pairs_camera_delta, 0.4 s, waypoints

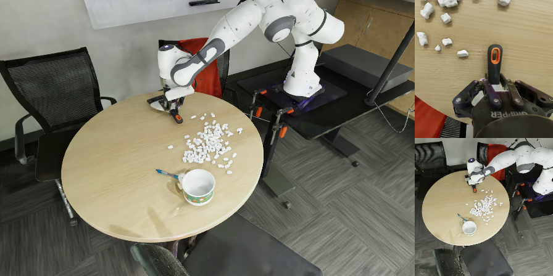R -181 -136 1212, -1 73 68, -84 36 -40, 37. Camera 776, 1 -72 -69

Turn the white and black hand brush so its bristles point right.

position x=-3 y=+8 z=+3 rotation rx=+1.0 ry=+1.7 rz=+1.1 grip=-37
